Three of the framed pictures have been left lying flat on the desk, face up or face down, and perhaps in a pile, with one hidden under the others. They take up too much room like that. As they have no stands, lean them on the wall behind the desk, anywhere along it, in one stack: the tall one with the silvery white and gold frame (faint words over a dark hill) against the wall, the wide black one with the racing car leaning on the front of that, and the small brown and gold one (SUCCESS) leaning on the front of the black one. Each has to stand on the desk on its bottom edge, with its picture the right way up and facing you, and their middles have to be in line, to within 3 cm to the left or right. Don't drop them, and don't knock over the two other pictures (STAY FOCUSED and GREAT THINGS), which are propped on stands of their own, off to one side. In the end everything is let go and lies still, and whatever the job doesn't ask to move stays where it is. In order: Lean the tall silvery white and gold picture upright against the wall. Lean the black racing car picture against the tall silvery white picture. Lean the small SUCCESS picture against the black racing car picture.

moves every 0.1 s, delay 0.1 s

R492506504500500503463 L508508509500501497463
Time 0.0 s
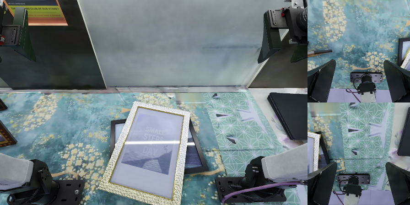C551 R586561341500589546600500500087 L409559338498588547600501502087

R485512508500501506463 L516516518499501495463
R477520509499502510478 L526523523499502492478
R470523509499503512500 L532526526499501490500
R470520507500504513500 L531523524500500490500
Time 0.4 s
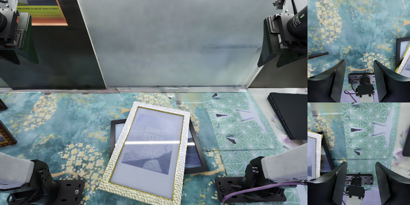C551 R583567342497591542600504498051 L413565341502590544600498500050

R469519505500505513500 L535522520501500489500
R468517503500506513500 L538522516500500489500
R469515502500505512500 L538521513500500489500
R470515500499505512500 L539519509499500489500
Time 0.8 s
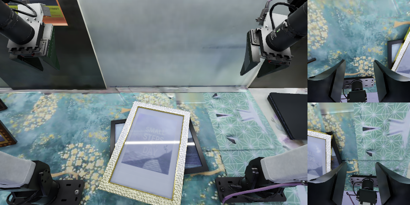C551 R576575343490592538599513494051 L421572345508591542600493498050

R471516499499505512500 L540521507499500489500
R472514498499505512500 L539520504498500489500
R472514497499505511500 L540521501497500490500
R472513497499505511500 L540521500497500490500
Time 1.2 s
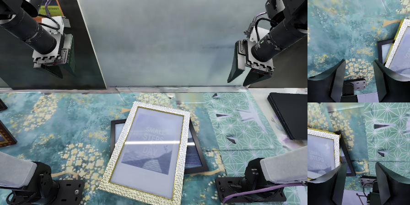C551 R569584343483593533597521489051 L432580345514591538599486496050

R473512496499505511500 L538521499496501490500
R473512496498505511500 L539522497496501490500
R473512495498505511500 L540523497495500490500
R474511495498504510500 L539523496495501490500
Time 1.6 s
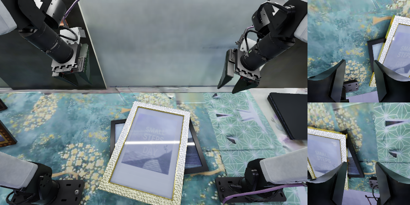C551 R562592341477593529594529482051 L444588344521592533598480494050

R473512493498504510500 L539524495495500490500
R472512493498505511500 L539525495494500490500
R473511493498504510500 L538524495494500490500
R473512493498505511500 L539525497494500490500
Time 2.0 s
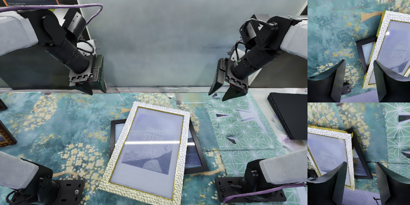C551 R555599339472593525591533476051 L454596341527592527596474493050

R472512493498505511500 L540526497495500489500
R473512492498505511500 L538524497495500489500
R471513492498504511500 L539525502496499488500
R472513492498504511500 L537523506497498488500
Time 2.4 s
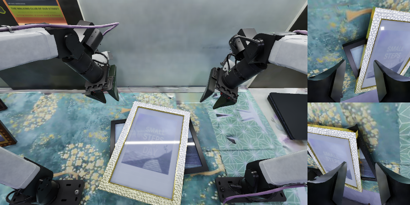C551 R549606336467592521588538471051 L464605339533592522595468493050

R473512492498504511500 L535522508498498488500
R478506495499504509500 L529515506498498490500
R481505497499503508500 L524511509499498491500
R483505497499502507500 L520509510500498491500
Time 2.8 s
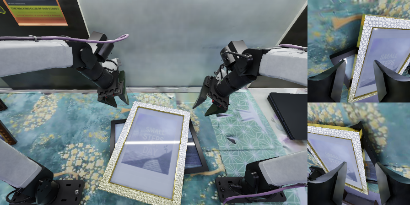C551 R544612334462591519584542466051 L471612341538590521592462495050

R485506495498502506500 L517510509500498492500
R487507494498501506500 L515510506499498493500
R488506495498501505500 L514508505499499493500
R489504495498501505500 L513506503499500494500
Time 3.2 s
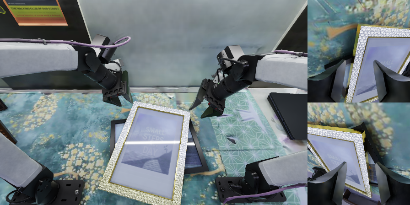C551 R541615333460590520582545464051 L474615345541588524591458496050

R490504496498500504500 L511506503499500494500
R491506496498500503500 L510507503499499495500
R492507495498500503500 L509508503499499495500
R493507495497500503500 L508507502499499496500
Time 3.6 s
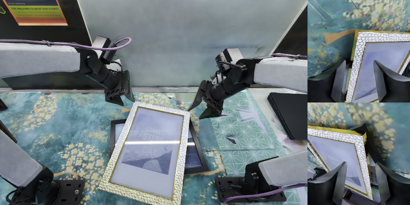C551 R540617334459589521581546463051 L476616347543586526590456496050

R494505495497500502500 L507505500498500496500
R494502496498500502500 L506503499498500497500
R494501495498499502500 L506503498498500497500
R495501495497499502500 L506503498498500497500
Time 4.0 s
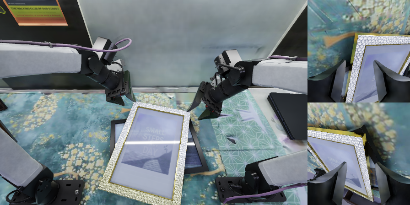C551 R539618334459589521581546463051 L476617348544586527590456497050

R495501495497499502500 L505503497497500497500
R495501495497499502500 L505503497497501497500
R495501495498499502500 L505503497497501497500
R495500495498499502500 L505503496497501497500
R495500495498499502500 L505503496497501497500
R495501494497499502500 L505503496497501497500
R495501494497499502500 L505503497497501497500
R495501494497499502500 L505503497497501497500
R495501494497499502500 L505503497497501497500
R495501494497499502500 L505502497498501497500
R496501494497499502500 L505502497498501497500
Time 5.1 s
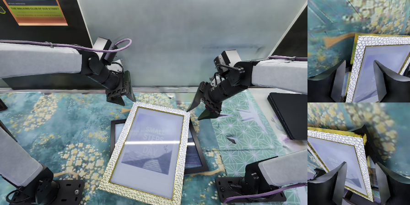C551 R539618334459589521581546463051 L477617348544586527589455497050

R497500495 L504502497498500498500
R499500496 L504502497498500498500
R499500497 L504502497
R500501497 L504502497
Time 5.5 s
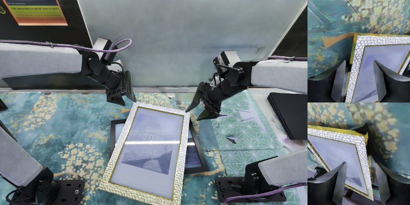C551 R538618333457588520580547463051 L477617348544586527589455497050

R500501497 L504502497
R500500497 L504502497
R500500497 L503502497
R500500497 L502502498
R500500497 L502501499
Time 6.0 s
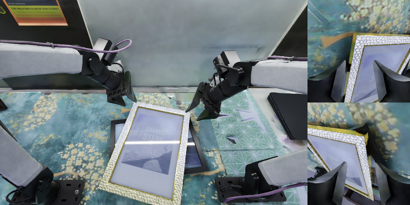C551 R538618333457588519580547463051 L477617347545585526589454497050

R500500497
R500500497
R500500497
R500500497
R498506499 L501503499
R496511500500501499500 L502507499
R495515501 L502511499
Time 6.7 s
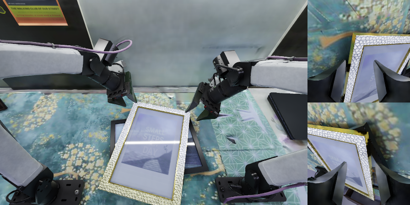C551 R538619332457588518580547462051 L478618347546585525588453497050

R495515504 L503513499
R496511510503502498500 L503512500
R497509512504502498500 L504510501
R498508512505501498500 L504507502
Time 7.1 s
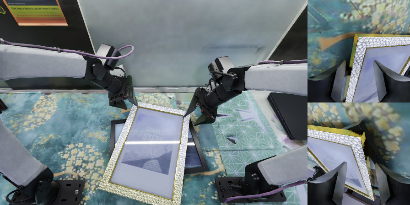C551 R536623330457589515580545461051 L479622346546586524588453498050

R500509512505502497500 L504506503502499501500
R501509511505502497500 L503505502
R502509510504502496500 L502504502502498502500
R502507510504502496500 L502503503502498502500
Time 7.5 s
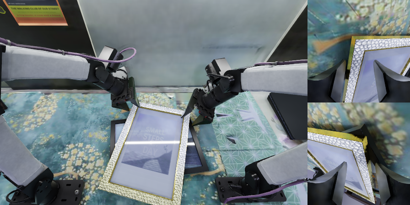C551 R534625331457589515580545461051 L481623346547585524588452497050

R501506510505501497500 L502503503502498502500
R499503512505501498500 L503501504502498502500
R497501514506501498500 L505499504502498501500
R497501514506501498500 L503499504
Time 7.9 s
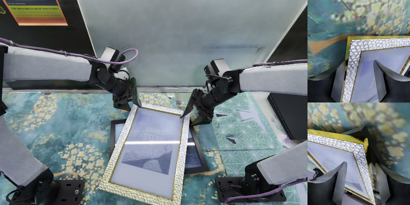C551 R534625331457589515580545461051 L483623345547585525588452496050

R496500515506501499500 L505498504
R496499516506501500500 L506497503501499499500
R495497517507501500500 L508496503
R493495519507501501500 L510494502501500497500
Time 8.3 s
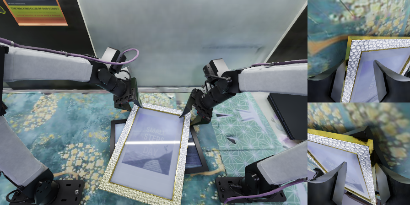C551 R533625332457589516580546461051 L483623345547585525588452497050

R491494520508501502500 L512493501501501497500
R490494520508501502500 L513493501501501496500
R490494520508501502500 L513493501501501496500
R491494520508501502500 L513493501501501496500
R491494520508501502500 L513493501501501496500
R490494520508501502500 L513493501501501496500
R490494520508501502500 L512493501501501497500
R490494520508501502500 L512493501501501497500
R490494520508500502500 L512493501501501496500
R490494520508500502500 L512493501501502496500
R482484522509500508500 L522488498500504492500
R473475524511499514500 L531483494500505488500
R472468523513498515500 L532472494502506485500
R471460523515498516500 L534463495505507483500
R472458520516498516500 L533457494507508482500
R473456517517497516500 L532452494508510481500
R474446513521496516500 L529440491512511478500
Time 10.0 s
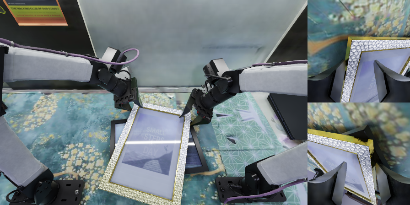C551 R533624331457589517580546461051 L484623346547584526588452497051

R475438508523495516500 L527432488515513476500
R475427503528494516500 L523421483518515474500
R475438506524494515500 L523432485515515477500
R476434504527493515500 L520430482516516477500
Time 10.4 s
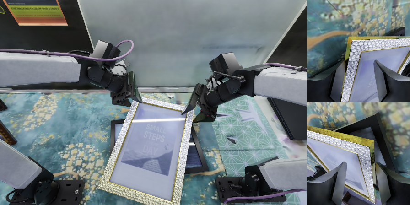C551 R533616330456586525580551467051 L484614344553579532584447491051

R475427505529492516500 L517430478518516477500
R474412504535490517500 L513423472520517477500
R475422509531492517500 L515433477517516479500
R475420510532491516500 L512434476518516480500
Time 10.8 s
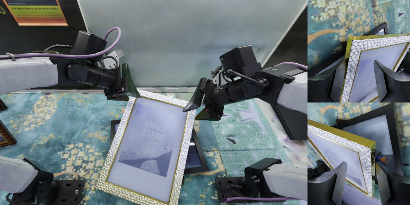C551 R532603324451578538579558481052 L483599340564566540577440477051

R475433515527493514500 L513453480513515484500
R474420512532491515500 L508446475516515483500
R476425515530493516500 L510452479514514485500
R477430518528494516500 L511458482512513487500
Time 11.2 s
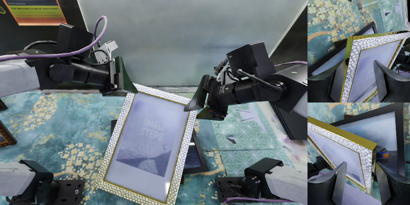C551 R531596321448574542579560491052 L482590337570558542571438468051

R476424515530493516500 L508454479514514486500
R476428516529493516500 L508460481512513487500
R476429517528494516500 L509462482511512488500
R476421513531493517500 L506455478515513487500
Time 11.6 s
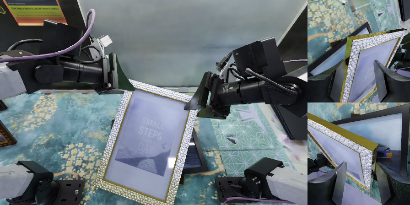C551 R530592320446571546579562498052 L481585335573552544568437462051

R477425515529493516500 L507461480513512488500
R477427516528494517500 L507463481512512489500
R476418513533493518500 L505457477516513488500
R476423514531493517500 L505463479513513489500
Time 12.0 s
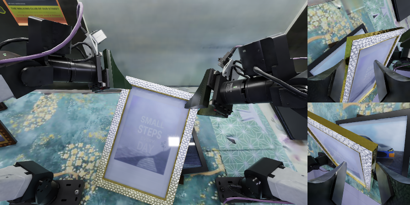C551 R529588318444567548578562504052 L479580333576547546565438457051

R477424515530494518500 L506465481512512490500
R479429518526495518500 L509470485510511491500
R476418514532493519500 L504464479514512490500
R476418514532493519500 L504464479514512490500
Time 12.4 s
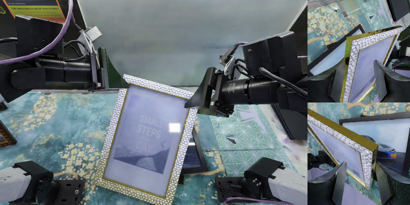C551 R529585317443565550578562509052 L478577331577543546563438453051

R477419515531494519500 L505465480513512490500
R479425517528495519500 L508471485510511492500
R479429518526496518500 L509477487508510493500
R479430518526496518500 L509478488508510493500
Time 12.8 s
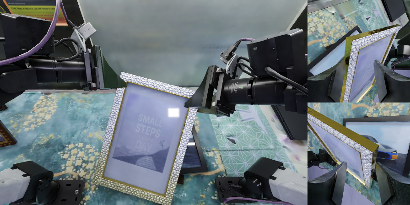C551 R528582316441562552577562515052 L477574329579539547560439449051

R479430518526496518500 L509478488508510493500
R479430519526496519500 L509478488508510493500
R479430519525496519500 L509478488508510493500
R479430518525496519500 L509478488508510493500
R479430518525496519500 L509478488508510493500
R479430518525496519500 L509478488508510493500
R479430518525496519500 L509478488508510493500
R479430518525496519500 L509478488508510493500
R500500500500500500500 L500500500500500500500
hold
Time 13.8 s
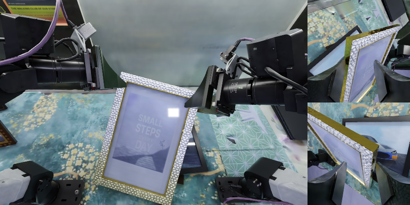C551 R528583316441562552577561515052 L477574329579539547560439448051

R499498501
R498493503504500502500 L499496500
R498492504504500502500 L497495501
R498493504504500502500 L497496501
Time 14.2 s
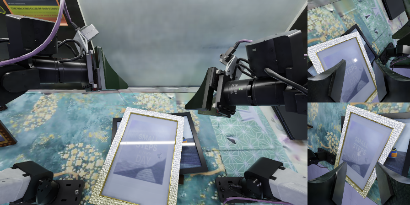C551 R528583315441563550578561514051 L478575328580540545560438449050

R499493505504501502500 L497495501
R499493505504501502500 L497495501
R498502510500500501500 L494506506500498504500
R497510515497500501500 L491517511497497508500
R498521519491500501500 L489531515494497512500
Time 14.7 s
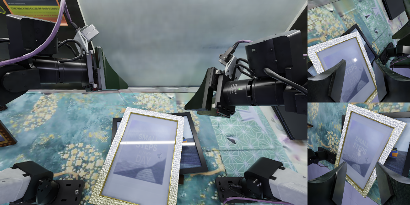C551 R528584315440564548578562514051 L478576329580541544560438450050

R499527522488501501500 L487539515493498515500
R499519519492500502500 L485531514496498514500
R499517518493499504500 L482530514497498515500
R500516518493499505500 L481532515497498516500
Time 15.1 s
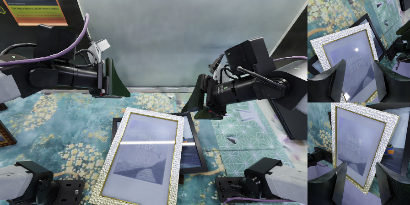C551 R528595319444574536579561499051 L478588331576553538565439456050

R501514518494499505500 L482528514497498515500
R501519517493499505500 L480532514497498515500
R502520516493498505500 L479531513497499515500
R503521517493499505500 L479531514498499515500
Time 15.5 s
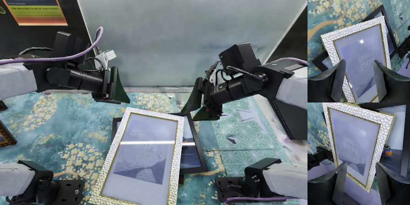C551 R529603322442577526578562488051 L476599333570564532571443459050

R502513513498499504500 L482521511499499512500
R501509511501498504500 L484516509501499510500
R500507511503498504500 L485514508502499508500
R501509512502499503500 L486516508502499508500
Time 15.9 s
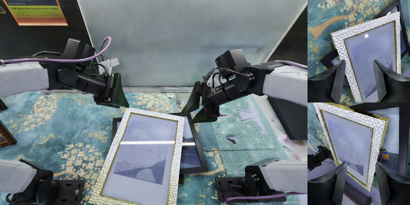C551 R530608324440578519576563482051 L474607335565570529575447461050

R502510511502500502500 L486518508502498508500
R502507510503500502500 L486517508502498507500
R502506510503500502500 L487516508502498506500
R502504509503500502500 L488512507503499506500
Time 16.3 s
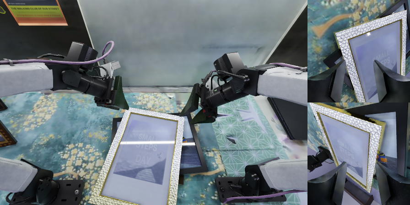C551 R530612325439578517575563480051 L473610335563573528576448462050

R502505509504499501500 L489511506503499505500
R501506509504500501500 L490511505503499505500
R501508509504500501500 L491512505503499504500
R501507508504500501500 L491512504502499504500
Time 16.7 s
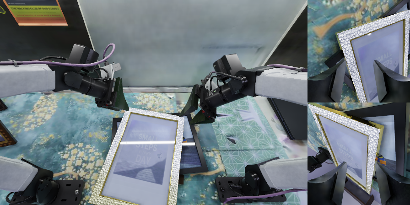C551 R530614325439577516575563480051 L473612335563573527577449462050

R501504508504500501500 L491509505503499504500
R501501508504500501500 L492506505503499504500
R501499508504500501500 L492505505503499504500
R502500507503500501500 L491505504502499504500
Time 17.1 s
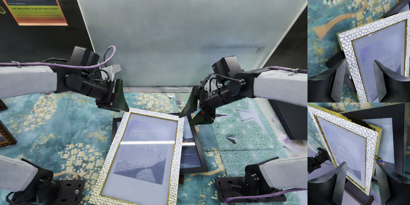C551 R529615326439577517575564480051 L473614336563573527577449461050

R502500507503500501500 L491506504502499504500
R502500507503500501500 L491506503502499505500
R502499507503500501500 L491505503502499505500
R502499507504500500500 L491505504502499504500
R502499507504500500500 L490505504502499504500
R502499507504500500500 L490505504502499504500
R502499507504500501500 L491505504502499504500
R502499507504500501500 L491505503502499504500
R502499506503500500500 L491505503502499504500
R502500505 L491505503502499505500
